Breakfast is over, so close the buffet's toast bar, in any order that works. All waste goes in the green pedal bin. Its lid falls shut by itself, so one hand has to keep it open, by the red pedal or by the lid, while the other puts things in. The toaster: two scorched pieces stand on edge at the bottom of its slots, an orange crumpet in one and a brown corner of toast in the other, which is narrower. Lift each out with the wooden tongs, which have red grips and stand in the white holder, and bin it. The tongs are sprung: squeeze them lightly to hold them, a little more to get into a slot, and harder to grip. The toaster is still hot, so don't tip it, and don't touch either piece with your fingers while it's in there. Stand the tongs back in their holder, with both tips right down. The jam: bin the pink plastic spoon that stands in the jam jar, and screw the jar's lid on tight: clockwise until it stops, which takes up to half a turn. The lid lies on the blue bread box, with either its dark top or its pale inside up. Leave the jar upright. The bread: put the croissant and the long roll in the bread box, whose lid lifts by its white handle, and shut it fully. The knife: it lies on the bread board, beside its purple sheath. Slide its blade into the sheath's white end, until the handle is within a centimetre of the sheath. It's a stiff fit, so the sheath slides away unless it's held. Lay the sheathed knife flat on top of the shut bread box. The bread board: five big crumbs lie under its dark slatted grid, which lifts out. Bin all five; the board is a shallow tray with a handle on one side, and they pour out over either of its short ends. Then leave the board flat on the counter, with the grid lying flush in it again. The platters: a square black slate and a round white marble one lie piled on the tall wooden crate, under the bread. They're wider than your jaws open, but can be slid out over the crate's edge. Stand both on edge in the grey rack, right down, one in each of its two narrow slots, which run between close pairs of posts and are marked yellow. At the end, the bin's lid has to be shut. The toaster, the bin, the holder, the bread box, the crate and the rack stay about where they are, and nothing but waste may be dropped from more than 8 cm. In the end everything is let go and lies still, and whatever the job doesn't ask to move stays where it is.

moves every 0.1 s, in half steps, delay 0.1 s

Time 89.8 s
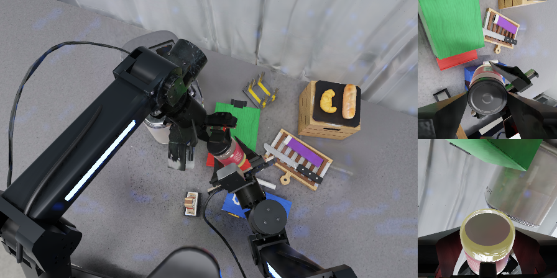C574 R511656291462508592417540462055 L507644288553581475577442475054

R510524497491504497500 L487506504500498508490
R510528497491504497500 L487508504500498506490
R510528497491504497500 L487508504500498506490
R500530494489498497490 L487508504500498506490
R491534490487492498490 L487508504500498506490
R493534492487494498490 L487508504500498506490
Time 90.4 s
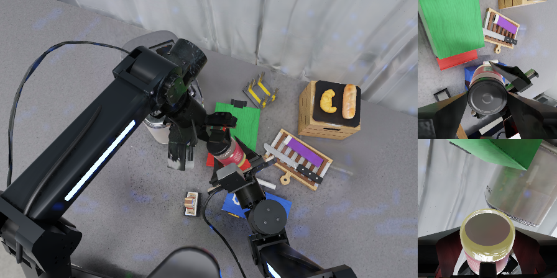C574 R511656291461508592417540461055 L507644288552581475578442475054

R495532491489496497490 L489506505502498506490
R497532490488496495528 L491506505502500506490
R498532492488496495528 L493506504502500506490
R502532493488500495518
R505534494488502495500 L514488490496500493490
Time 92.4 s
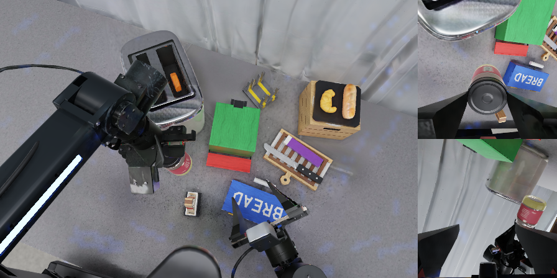C574 R523649262459508591417540460081 L479646282525596491597474498054

R508506456489496497500 L496508478501484502490
R511494445489498497500 L491518471502482506490
R513488431489498497500 L483526463501478510490
R507514454485496498500 L495514476501484504490
R501518456481498499500 L499522477502484501490
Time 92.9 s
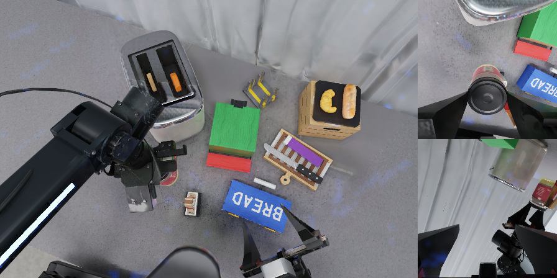C574 R527640251459505591418541461081 L472651276515599496598486510054

R502500443485500498500 L496538472504480505490
R504494436485500498500 L490546467503478510490
R502516451479500498500 L496546472502480508490
R499522467480498497500 L503542480504482505490
R498520478485498498500 L506536486503484503490
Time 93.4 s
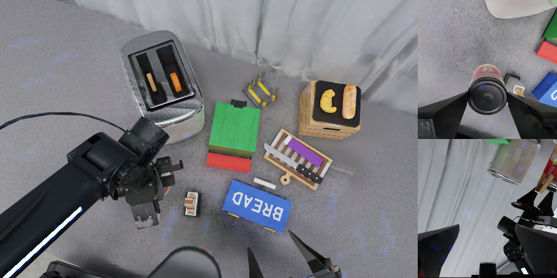C574 R528634240459507591418541460081 L467662269504600500597496522054

R499512482489498499500 L509528487502486501490
R497510484491498498500 L509522489502490499490
R497512488491498498500 L510512491501492498490
R498516494491500498500 L510510493499494496490
R497516497493500498500 L510512493499494496490
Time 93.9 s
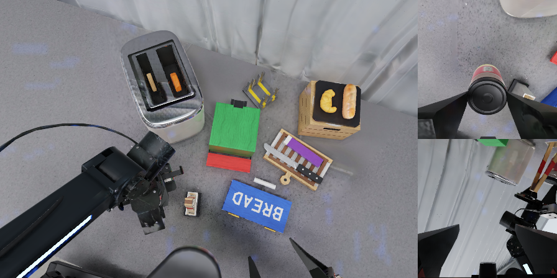C574 R528634236459509591418540459081 L466669267499600502596500529054

R498514499493500498500 L510514491499494498490
R499516498493500498500 L510512491
R499516498493500498500 L510512491499496498490
R499516498493498498500 L512512490499494498490
R499514498493498498500 L512506492
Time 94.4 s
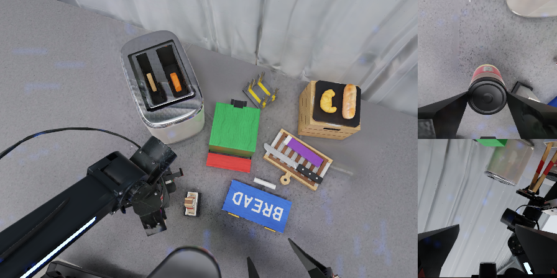C574 R528634236459509591418540459081 L465672266497600503595502532054

R499514498494498500500 L513500494
R497512497 L512498497
R497514497 L511498495
R498514499494500500500 L511498495
R498514499494500500500 L511498495
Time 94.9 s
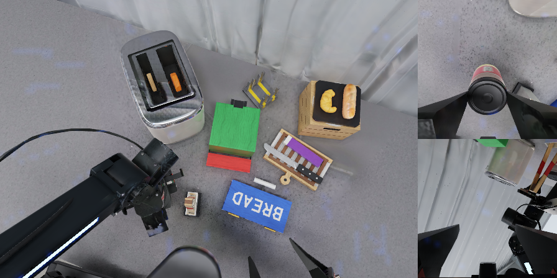C574 R528634236459509591418540459081 L465673266496600503594502533054

R499514498494500500500 L511498495
R499514498494500500500 L511498495
R499516498494500500500 L511498495
R499516498494500500500 L511498495
R499516498494500500500 L511498495
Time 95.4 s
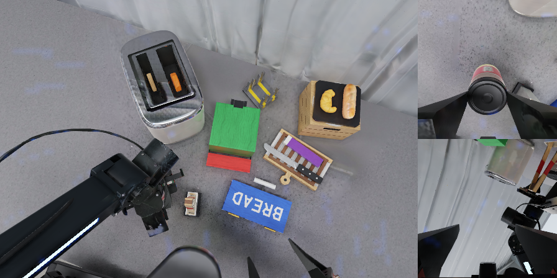C574 R527633236459509591418540459081 L466673266496600503594502534054

R499516498494500500500 L508498498
R499516498494500500500 L506498498
R499516498492500500500
R499516498492500500500
R499516498492500500500
R499516498494498500500
R499514498494500500500
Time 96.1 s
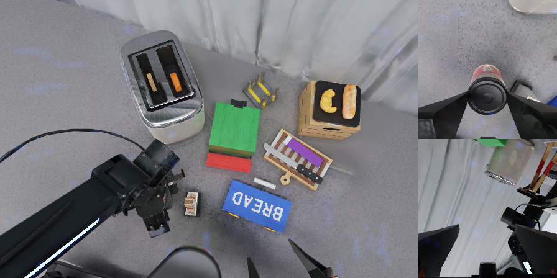C574 R528634236459509591418540459081 L467673265498600502594501534054

R498514499493498498500
R498516499491498498500
R499516498494500500500
R499514498494500500500
R499516498494500500500
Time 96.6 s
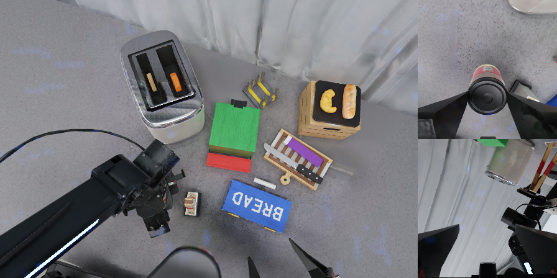C574 R528634236459509591418540459081 L467673265498600502594501534054

R498516499494498500500
R498516499494498500500
R499514498494500500500 L501512502501500498490
R499516498492500500500 L503520503500500494490
R499516498491500498500 L501524502
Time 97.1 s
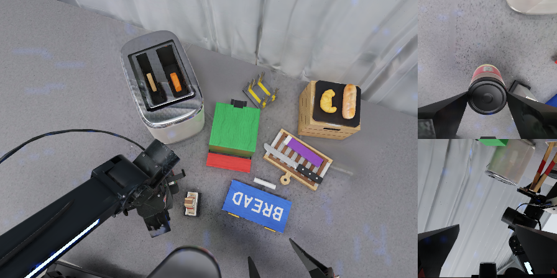C574 R528633236459509591418540459081 L467673265500600503594499534054

R498516499491498498500 L498522501
R498516499494498500500 L498522499
R499516498494500500500 L498520499499502498490
R499514498494500500500 L498520499
R499516498494500500500 L498520499
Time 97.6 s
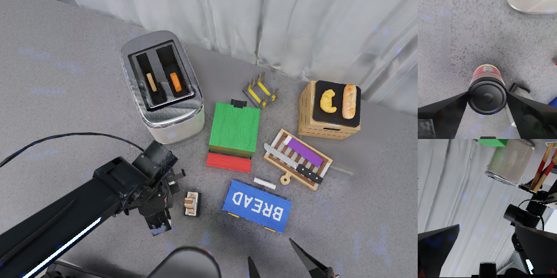C574 R528634236459509591418540459081 L468677266502600503594497534054

R498516499494498500500 L498518499
R497516497492498500500 L497512497
R499516498492500500500 L497508497
R499516498492500500500 L497506497499500502521
R499514498494500500500 L497506497499500502521
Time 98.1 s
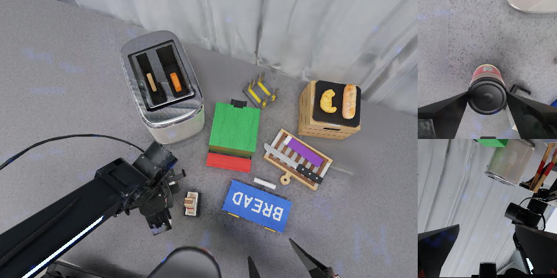C574 R528634236459509591418540459081 L468679266503600504594496534055

R497514497494498500500 L497506497499500502517
R497514497494498500500 L495506497
R499514498494500500500 L495506497
R499514498494500500500 L495506497
R499514498494500500500 L495506497
R498516499493498498500 L495506497
R498516499491498498500 L495506497
R499514498494500500500 L495506497
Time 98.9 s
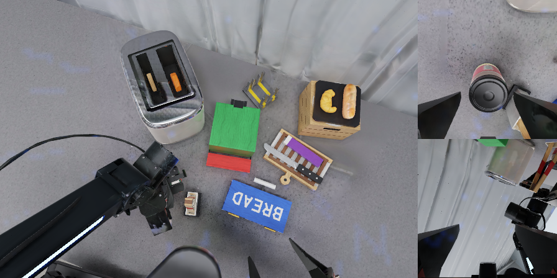C574 R528634236459509591418540459081 L468679266503600504594496534073

R499514496494500500500 L495504497
R499514498494500500500 L495502497
R498518499492498500500 L498502499
R498518499492498500500
R499516498494500500500
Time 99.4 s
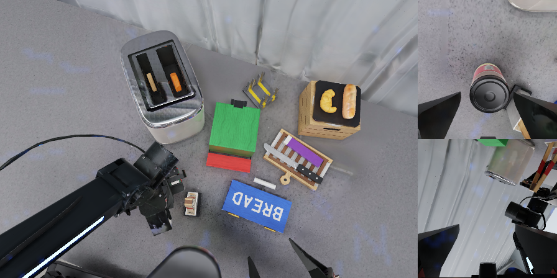C574 R528634236459509591418540459081 L468679266502600503594497534073

R498514499494500500500
R499516498494500500500
R499516498492500500500
R499516498492500500500
R499516498492500500500
R499516498494498500500
R499516498494498500500
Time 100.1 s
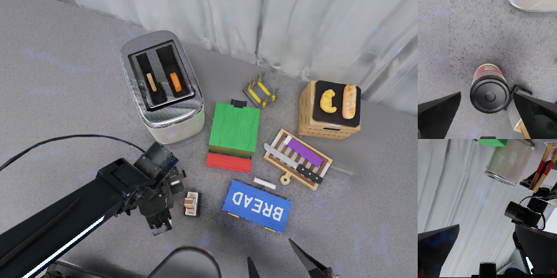C574 R528634236459509591418540459081 L468680266502600504594497534073

R498514499494498500500
R497516497491498498500
R497516497493500498500
R498516499493500498500
R500514500494500500500
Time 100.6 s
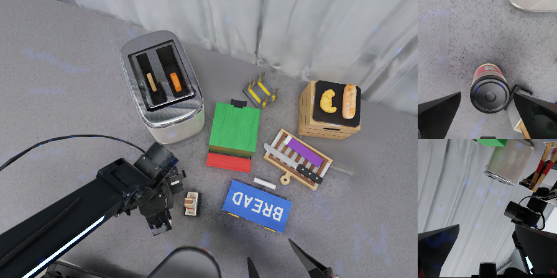C574 R527634236459509591418540459081 L468680266502600503594497534073

R500516500494500500500
R499514498494500500500
R499516498494500500500
R499516498494498500500
R499516498492498500500
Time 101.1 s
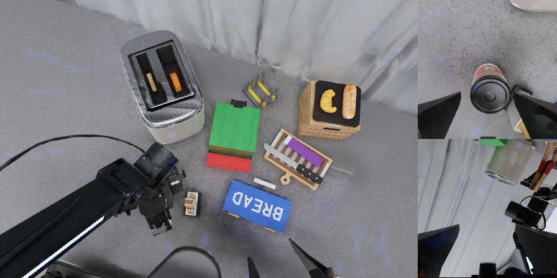C574 R528633236459509591418540459081 L468680266502600503594497534073

R497516497492498500500
R497516497493498498500
R501530504485496498460 L498484501
R505544511476492497460 L498466499
R510550518469486495460 L501456502
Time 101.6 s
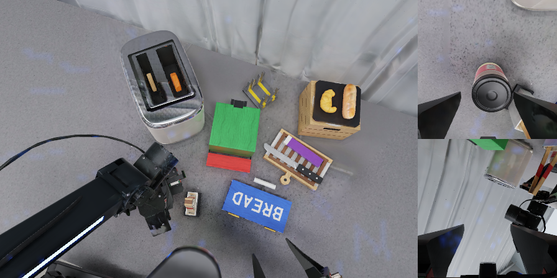C574 R529636237459514590418538457058 L467678265501600503594498534073

R511550524468480491478 L501456502
R512552528468476491490 L500474500
R515554529468476491500 L501488502
R517552528466476491500 L503496503
R517552528464476492500 L503496503
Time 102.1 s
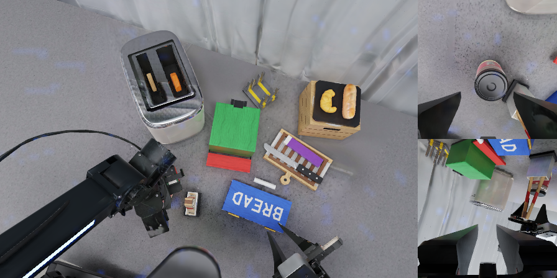C574 R534647245450538578427529439026 L467673265501600503594498534073

R516554525464476492500 L503496503
R517556522462476492500 L503496503
R519554521463476494500 L503496503
R521556521461478495500 L503496503
R520558517458478494500 L503496503
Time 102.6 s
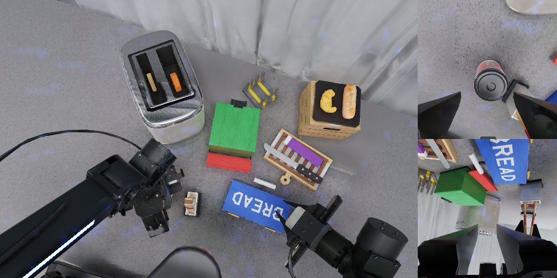C574 R541657256443560557439516422026 L467672265501600503594498534073

R520556517458478494500
R514556512457478494500
R511558509457478494500
R506558505457478496500
R502554499460482497500
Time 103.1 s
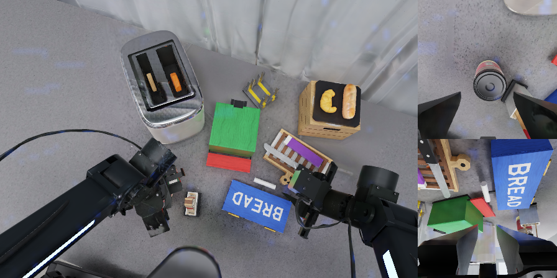C574 R548669265443576530452499413026 L467672266502600503594497534073

R495538491466486500500
R492532486471488500500
R489530484473488502500
R487530483474490504500
R486526481476490503500
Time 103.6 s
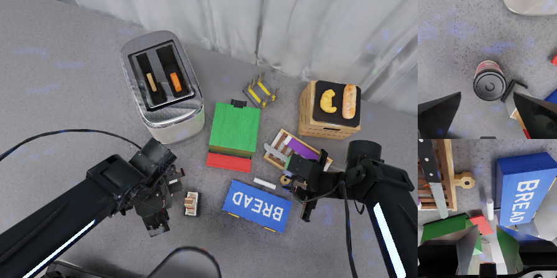C574 R549677269445582512459485410026 L467672266502600503594497534073

R488520481480492502500
R487514477482494503500
R487514479483494505500
R488516481483494505500
R487520479480492504500
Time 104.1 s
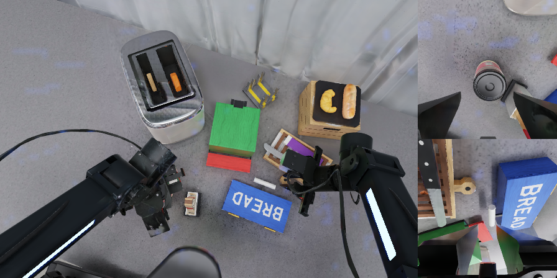C574 R549681270446584505461480410026 L467672266502600503594497534073

R487516477482494503500
R486510475485496505500
R489504476487496506500
R489504476487496506500
R488504474487498506500
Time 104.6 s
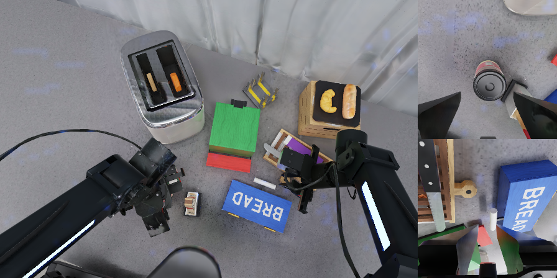C574 R549683271447585501463478410026 L467672266502600503594497534073

R488504474487498506500
R489504476487498506500
R489504476487498506500
R489504476487498506500
R488504474487498506500
R488504474487498506500
R488504474487498506500
R488504474487498506500
R488504474489498505500
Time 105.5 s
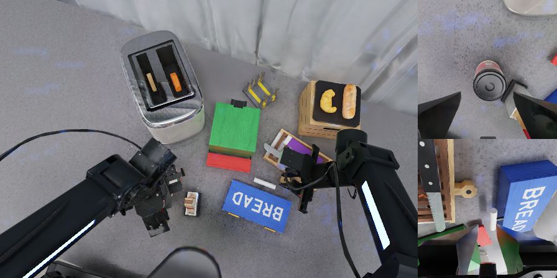C574 R549683270446584500463477410026 L467672266502600503594497534073

R490504482491498505500
R493502490495498504500
R494500493
R494500493
R494500493
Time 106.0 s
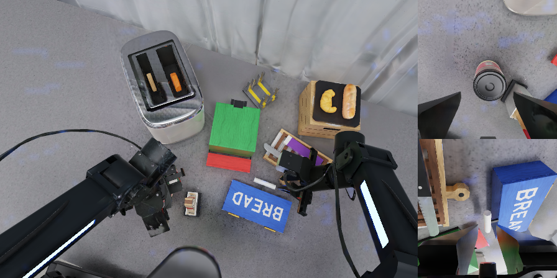C574 R548683268446584497464473411026 L467672266502600503594497534073

R494500493
R496500493
R496500493
R496500495
R497500497
R497500497
R497500497
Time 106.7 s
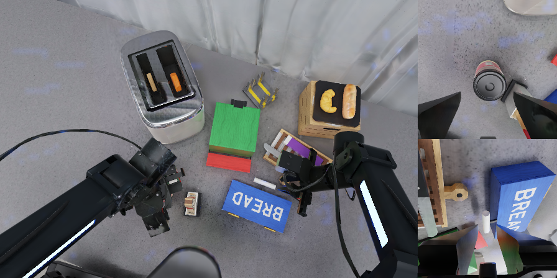C574 R548683268445584496464473411026 L467672266502600503594497534073

hold
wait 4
R490512501502500499500
R482524503
R481530506
R483530507
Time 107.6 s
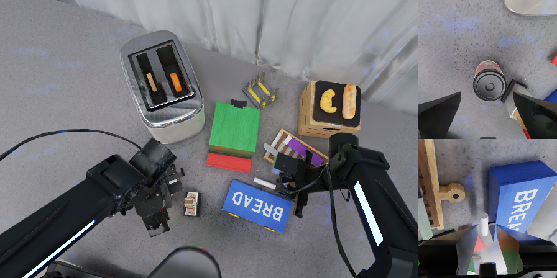C574 R545686267445583496465473410026 L467672266502600503594497534073

R485528505
R485526505
R491514505
R497506505
R499500504502502499474
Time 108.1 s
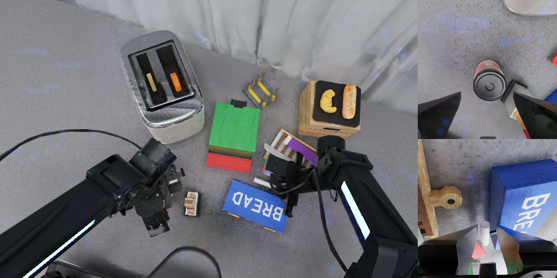C574 R542691267445584496465473410026 L467672266502600503594497534073

R499500504502500499474
R500500500502500499488
R500498500500500500488
R500498500500500500488
R498480499502500499490
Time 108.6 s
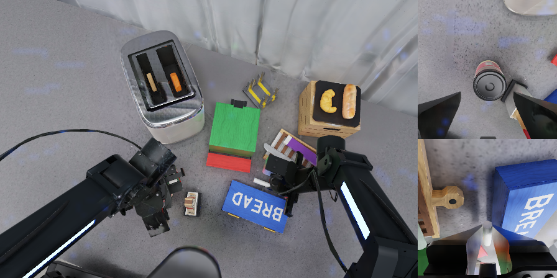C574 R542691268446584497465474410012 L467672266502600503594497534073

R499460496504502499490
R495440489506502498490
R494434485506500498490
R489438478506500498490
R488440472506500498490
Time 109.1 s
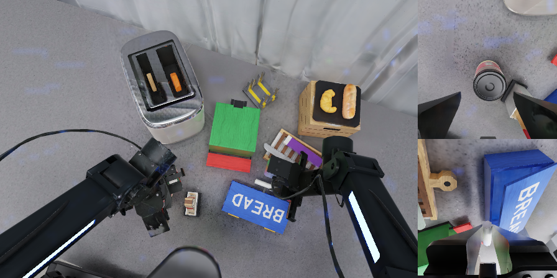C574 R541681266447585500465478409012 L467672266502600503594497534073

R485444465508500498490
R482448461507500496490
R481456458507502496490
R481462456507502496490
R479470452507502496490
